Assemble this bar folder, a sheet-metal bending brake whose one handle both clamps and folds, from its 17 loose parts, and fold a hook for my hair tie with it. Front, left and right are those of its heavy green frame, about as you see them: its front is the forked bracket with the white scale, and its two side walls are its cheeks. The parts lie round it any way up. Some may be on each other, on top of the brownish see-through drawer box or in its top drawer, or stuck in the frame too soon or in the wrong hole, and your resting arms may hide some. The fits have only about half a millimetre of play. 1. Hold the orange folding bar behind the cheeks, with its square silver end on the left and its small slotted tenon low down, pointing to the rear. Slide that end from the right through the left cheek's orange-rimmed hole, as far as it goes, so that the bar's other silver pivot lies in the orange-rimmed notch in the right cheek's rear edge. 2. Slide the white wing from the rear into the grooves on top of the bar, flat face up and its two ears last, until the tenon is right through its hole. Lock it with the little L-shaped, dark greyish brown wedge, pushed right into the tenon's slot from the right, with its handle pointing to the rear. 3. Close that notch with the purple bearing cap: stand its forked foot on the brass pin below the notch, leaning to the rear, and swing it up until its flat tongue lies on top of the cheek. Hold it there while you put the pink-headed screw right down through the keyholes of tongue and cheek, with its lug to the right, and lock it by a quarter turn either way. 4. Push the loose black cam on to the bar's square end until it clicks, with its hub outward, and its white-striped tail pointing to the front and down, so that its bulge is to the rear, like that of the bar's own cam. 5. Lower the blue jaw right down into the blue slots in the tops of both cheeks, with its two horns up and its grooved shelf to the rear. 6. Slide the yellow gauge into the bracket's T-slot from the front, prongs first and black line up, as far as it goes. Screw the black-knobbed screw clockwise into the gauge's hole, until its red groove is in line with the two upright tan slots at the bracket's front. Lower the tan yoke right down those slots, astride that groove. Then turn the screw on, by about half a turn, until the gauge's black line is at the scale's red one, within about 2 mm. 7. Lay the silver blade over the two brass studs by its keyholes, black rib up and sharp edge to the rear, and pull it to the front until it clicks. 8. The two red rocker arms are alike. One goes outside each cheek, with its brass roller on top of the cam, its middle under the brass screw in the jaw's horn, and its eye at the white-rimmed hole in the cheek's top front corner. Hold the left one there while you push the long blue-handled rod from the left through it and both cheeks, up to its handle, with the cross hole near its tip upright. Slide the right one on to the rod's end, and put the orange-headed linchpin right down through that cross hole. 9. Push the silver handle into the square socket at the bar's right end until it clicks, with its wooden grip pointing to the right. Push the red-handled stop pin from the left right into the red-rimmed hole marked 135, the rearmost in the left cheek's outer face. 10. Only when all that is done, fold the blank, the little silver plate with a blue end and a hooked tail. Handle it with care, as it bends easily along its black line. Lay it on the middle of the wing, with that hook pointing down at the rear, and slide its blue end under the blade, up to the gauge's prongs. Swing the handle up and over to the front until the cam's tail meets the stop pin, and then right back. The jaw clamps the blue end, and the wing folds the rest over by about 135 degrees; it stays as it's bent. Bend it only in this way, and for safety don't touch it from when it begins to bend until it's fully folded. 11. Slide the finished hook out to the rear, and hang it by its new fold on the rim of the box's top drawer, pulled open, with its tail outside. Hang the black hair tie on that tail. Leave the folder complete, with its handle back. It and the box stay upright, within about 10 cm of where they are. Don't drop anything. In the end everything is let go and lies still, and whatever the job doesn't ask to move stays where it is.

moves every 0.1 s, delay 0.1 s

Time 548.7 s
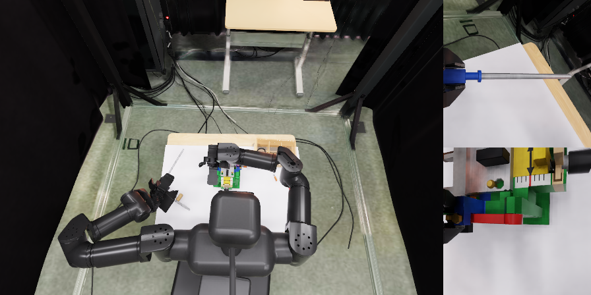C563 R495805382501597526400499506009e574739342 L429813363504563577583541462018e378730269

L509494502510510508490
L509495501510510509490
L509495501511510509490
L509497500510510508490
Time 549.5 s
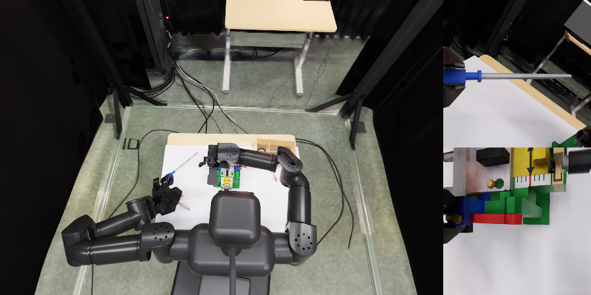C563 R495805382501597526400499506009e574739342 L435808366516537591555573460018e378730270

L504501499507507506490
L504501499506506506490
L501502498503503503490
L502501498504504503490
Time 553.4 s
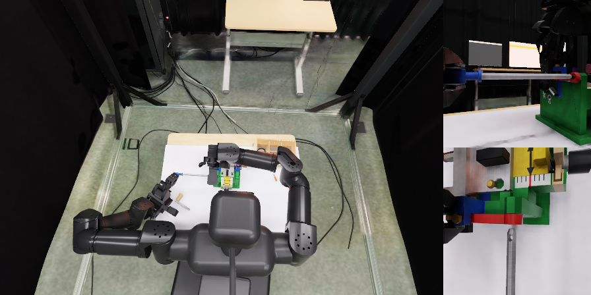C563 R495805382501597526400499506009e574739342 L445805366555500583501600500018e379736280

L504501499
L502501499
L502501499
L503501499
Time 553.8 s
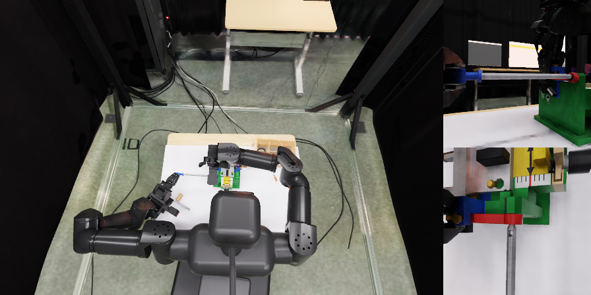C563 R495805382501597526400499506009e574739342 L445805366555500583501600500018e380736280

L502501499
L502501499
L503501499
L504501499
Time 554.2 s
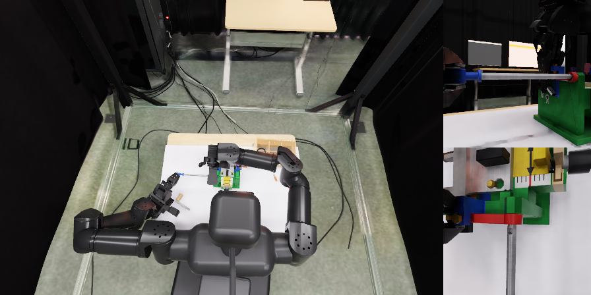C563 R495805382501597526400499506009e574739342 L446805366555500583500600500018e380736281

L503501499
L503500499
L504500499
L503500499
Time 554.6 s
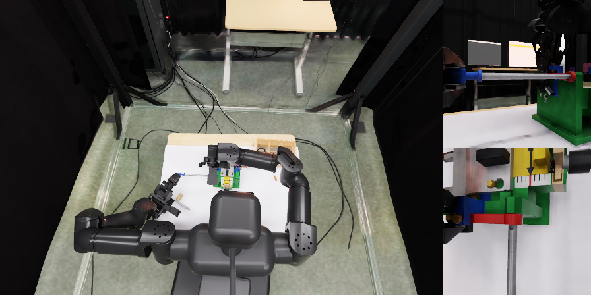C563 R495805382501597526400499506009e574739342 L447805366555500583500600500018e380737281

L503500499
L504500499
L503500499
L503500499
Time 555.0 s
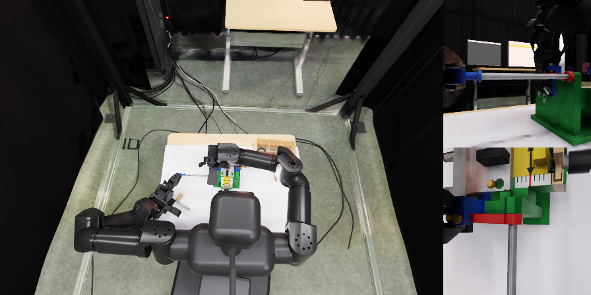C563 R495805382501597526400499506009e574739342 L448805366555500583500600500018e380737281

L503500499
L503500499
L503500500
L504500500
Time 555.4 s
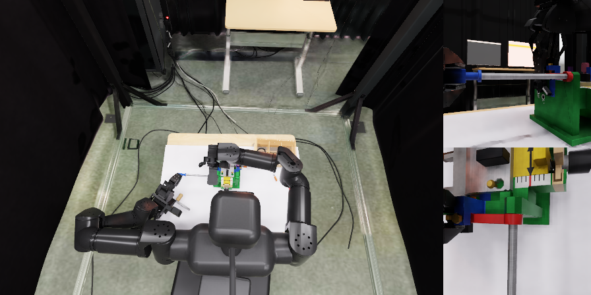C563 R495805382501597526400499506009e574739342 L449805366555500583500600500018e380737282

L504500499
L503500499
L503500500
L504500500
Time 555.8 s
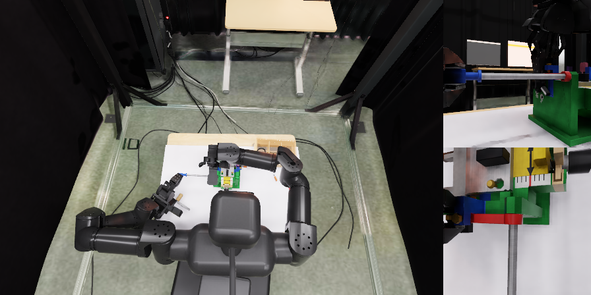C563 R495805382501597526400499506009e574739342 L450805366555500583500600500018e380737282

L505500499
L505500499
L506500498
L507500498
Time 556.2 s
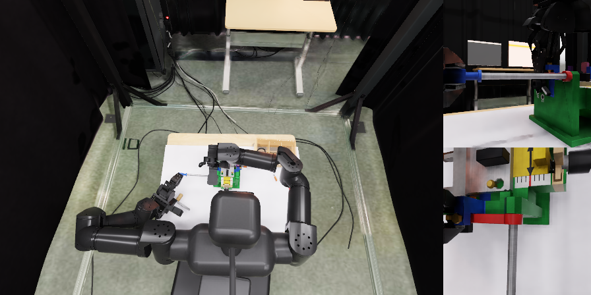C563 R495805382501597526400499506009e574739342 L450805366555500584500600500018e380738283

L508500498
L505500498
L505500498
L505500499
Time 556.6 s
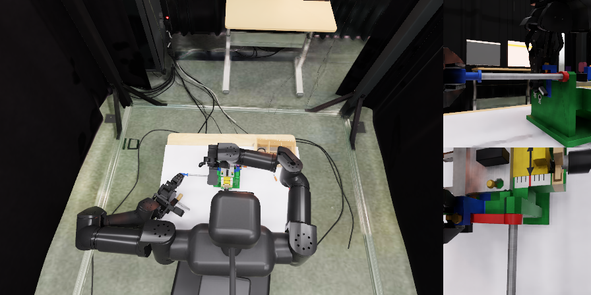C563 R495805382501597526400499506009e574739342 L452805366555500583500600500018e380738283

L504500499
L504500499
L504500499
L505500499
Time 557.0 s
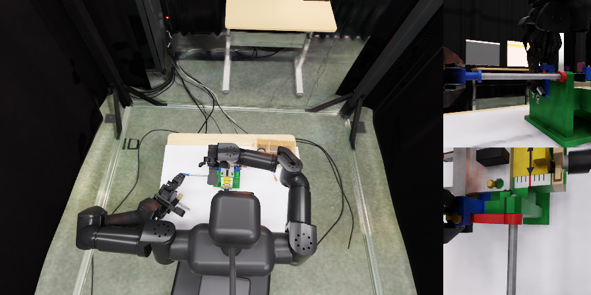C563 R495805382501597526400499506009e574739342 L453805366555500583500600500018e380738284

L505500499
L505500498
L504500498
L504500499
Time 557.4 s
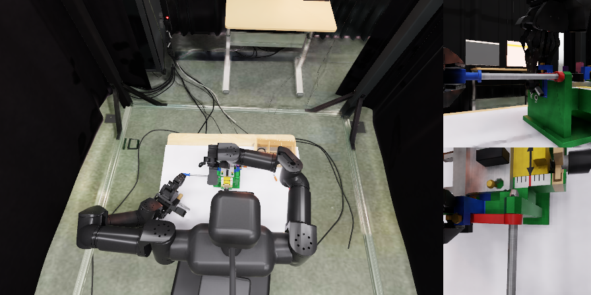C563 R495805382501597526400499506009e574739342 L454805366555500583500600500018e381739284

L504500499
L505500499
L505500498
L505500498
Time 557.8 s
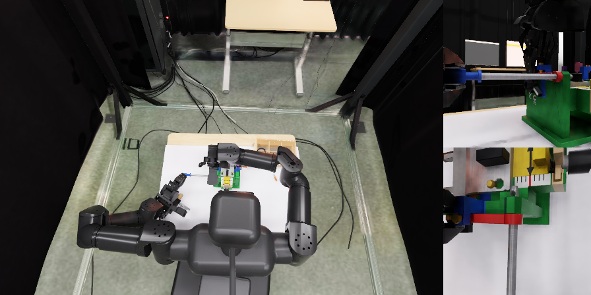C563 R495805382501597526400499506009e574739342 L455805366555500583500600500018e381739285

L505500499
L505501499
L505500499
L504500498
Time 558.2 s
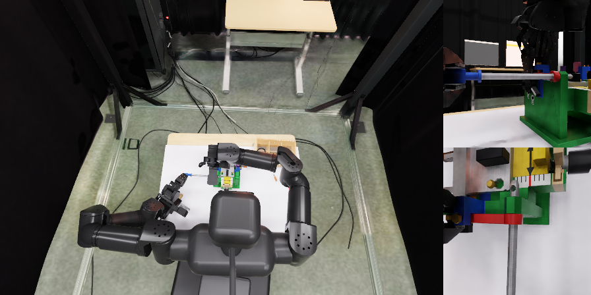C563 R495805382501597526400499506009e574739342 L456805366555500583500600500018e381739286

L504500498
L504500499
L505500499
L505500499
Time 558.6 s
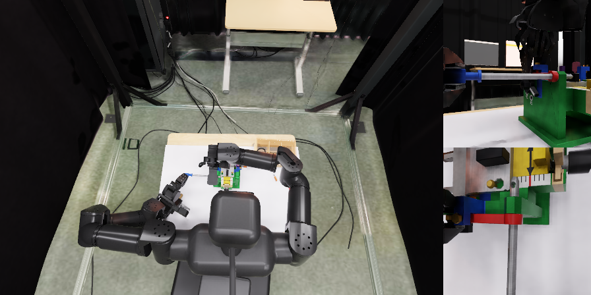C563 R495805382501597526400499506009e574739342 L457805366555500583500600500018e381740286

L505500498
L504500498
L504500499
L505500499
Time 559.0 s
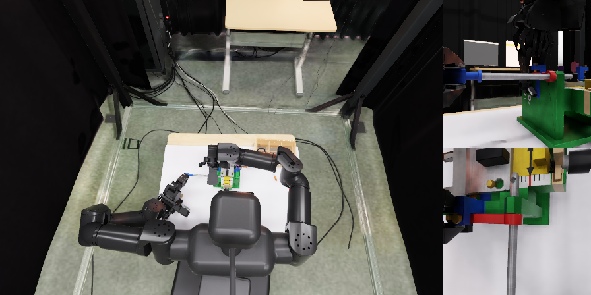C563 R495805382501597526400499506009e574739342 L458805366555500583500600500018e381740287

L505500498
L505500498
L505500498
L505500499
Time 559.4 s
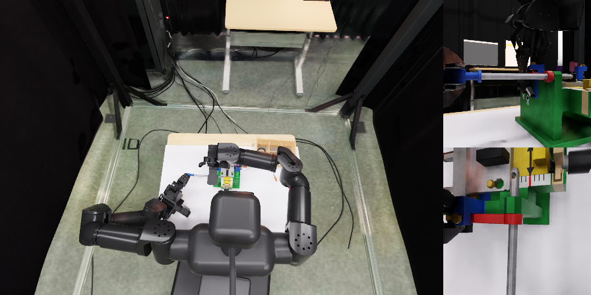C563 R495805382501597526400499506009e574739342 L459805366555500583500600500018e381741287

L505500499
L505500499
L504500498
L504500498
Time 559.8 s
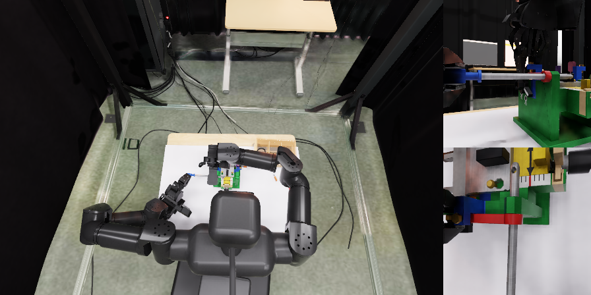C563 R495805382501597526400499506009e574739342 L461805366555500583500600500018e382741288

L505500498
L505500499
L505500499
L504500498
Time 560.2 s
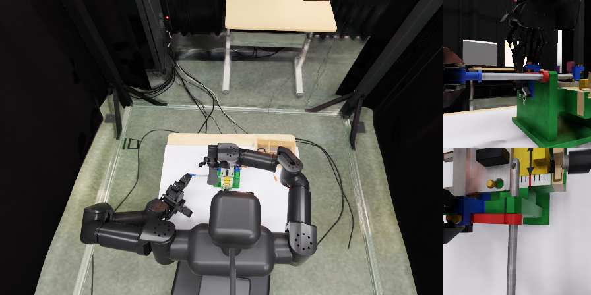C563 R495805382501597526400499506009e574739342 L462805365555500583500600500018e382742289

L504500498
L505500499
L506500499
L505500498
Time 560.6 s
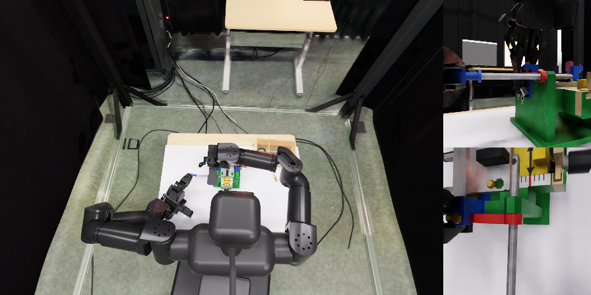C563 R495805382501597526400499506009e574739342 L463805365555500583500600500018e382742289

L504500498
L505500498
L505500499
L504500499
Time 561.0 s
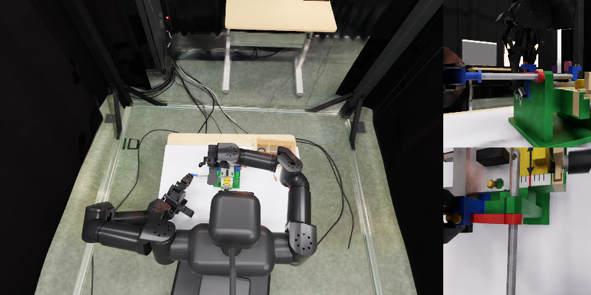C563 R495805382501597526400499506009e574739342 L464805365555500583500600500018e383743290

L504500498
L505500498
L505500499
L505500499
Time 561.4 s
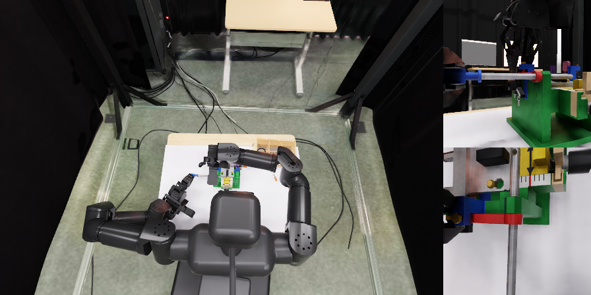C563 R495805382501597526400499506009e574739342 L465805365555500583500600500018e383743291

L505500498
L504500498
L504500499
L505500499
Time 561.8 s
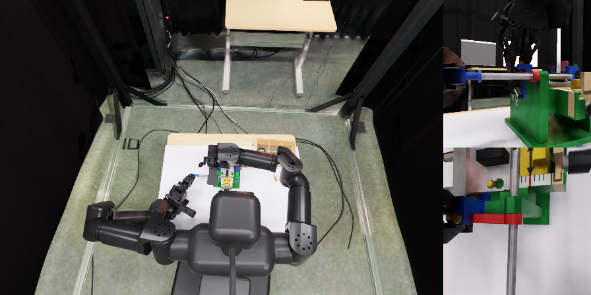C563 R495805382501597526400499506009e574739342 L466805365555500583500600500018e383744291

L505500498
L504500498
L504500499
L505500499
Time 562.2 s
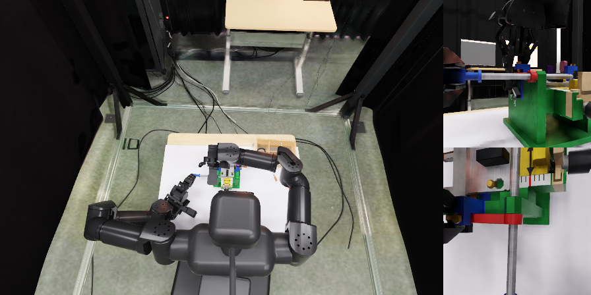C563 R495805382501597526400499506009e574739342 L467805365555500583500600500018e383744292

L505500498
L504500498
L504500499
L505500499
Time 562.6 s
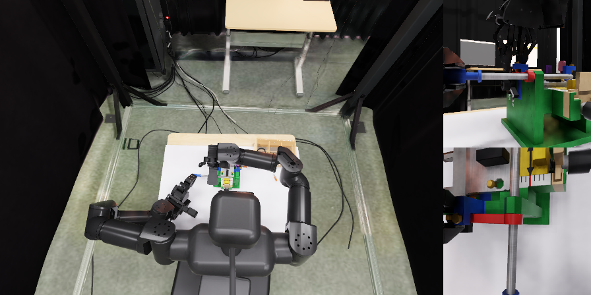C563 R495805382501597526400499506009e574739342 L468805365555500583500600500018e384745293

L505500499
L505500499
L505500499
L504500499
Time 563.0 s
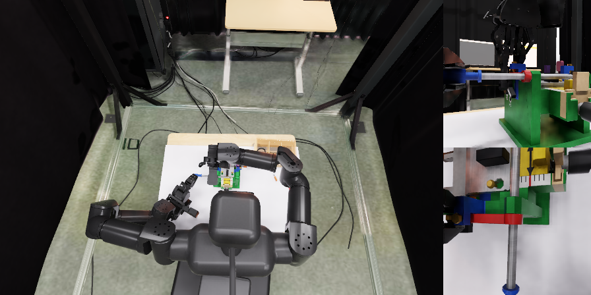C563 R495805382501597526400499506009e574739342 L470805365555500583500600500018e384745294

L503500499
L504500499
L504500499
L504500499
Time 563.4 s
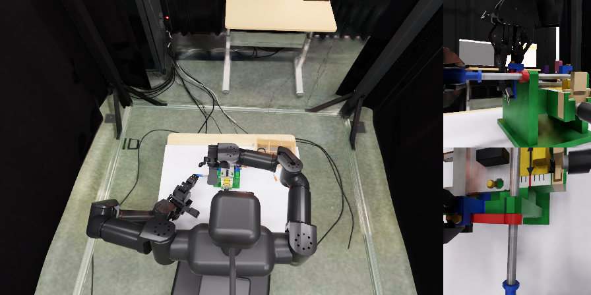C563 R495805382501597526400499506009e574739342 L471805365555500583500600500018e385746294

L504500499
L505500499
L504500499
L504500499
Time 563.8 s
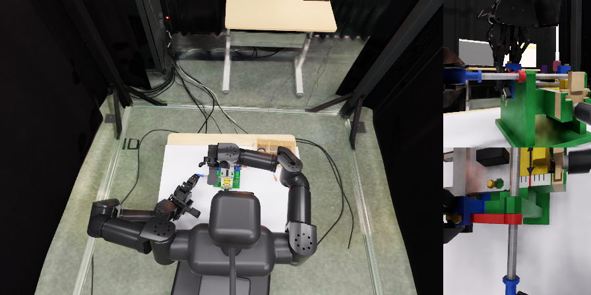C563 R495805382501597526400499506009e574739342 L472805365555500583500600500018e385746295

L504500499
L504500499
L504500499
L504500499
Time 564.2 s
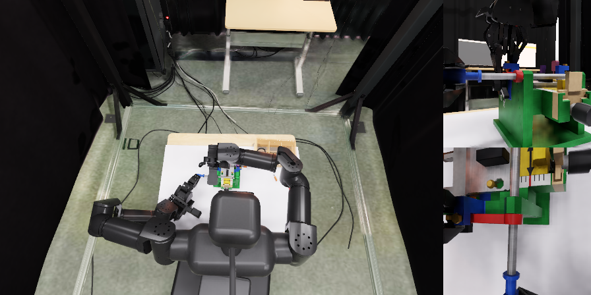C563 R495805382501597526400499506009e574739342 L473805365555500583500600500018e386747296

L504500499
L504500499
L504500499
L504500499
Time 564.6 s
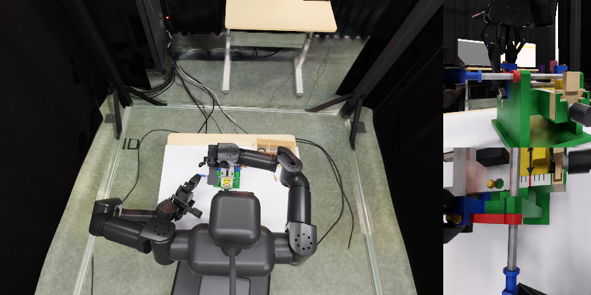C563 R495805382501597526400499506009e574739342 L474805365555500583500600500018e386747296

L503500499
L503500499
L504500499
L504500499
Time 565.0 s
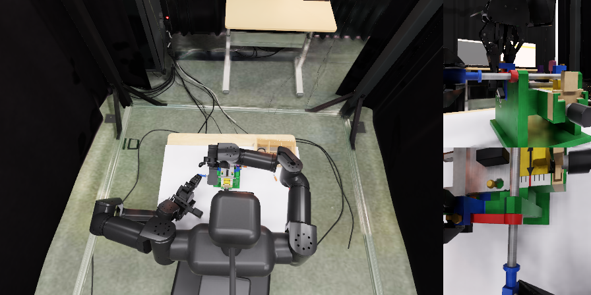C563 R495805382501597526400499506009e574739342 L475805364555500583500600500018e386748297

L504500499
L504500499
L504500499
L504500499
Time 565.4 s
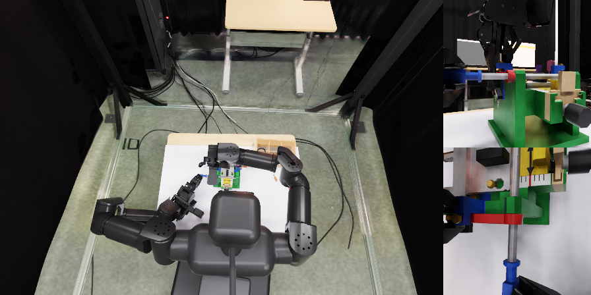C563 R495805382501597526400499506009e574739342 L476805364555500583500600500018e387749298

L504500499
L505500499
L506500499
L506500499
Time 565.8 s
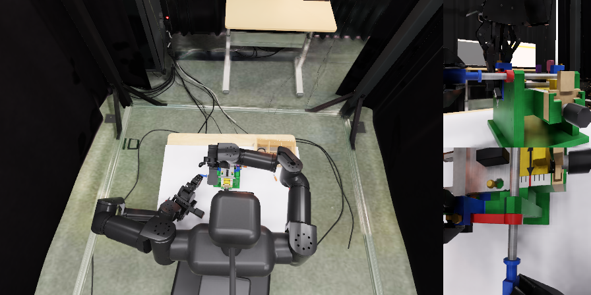C563 R495805382501597526400500506009e574739342 L477805364555500584500600500018e387749298

L506500499
L507500499
L507500499
L504500499
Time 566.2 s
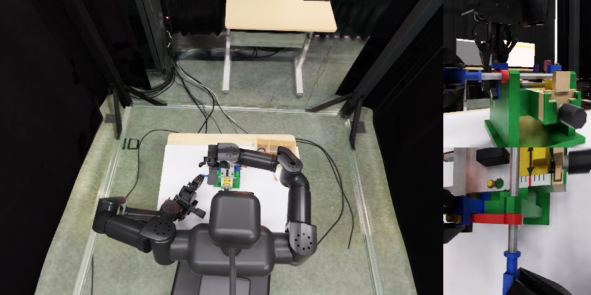C563 R495805382501597526400500506009e574739342 L478805364555500583500600500018e388750299

L504500499
L504500499
L504500499
L504500499
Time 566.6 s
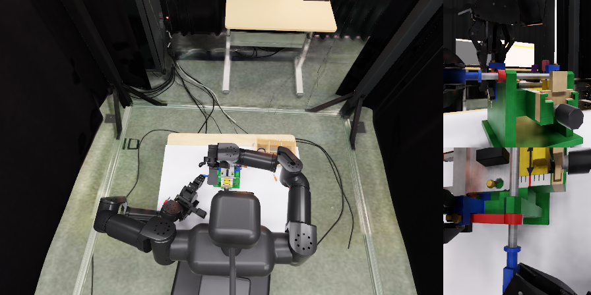C563 R495805382501597526400500506009e574739342 L480805364555500583500600500018e389751300

L504500499
L504500499
L504500499
L504500499
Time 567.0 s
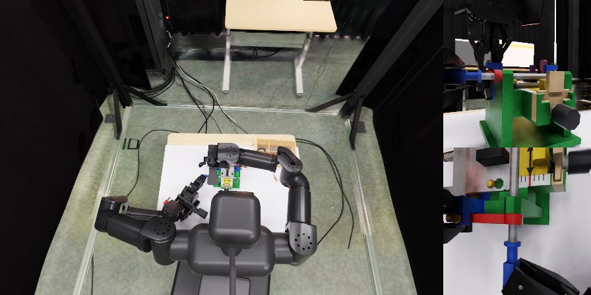C563 R495805382501597526400500506009e574739342 L481805364555500583500600500018e389751301

L503500499
L502500500
hold
hold
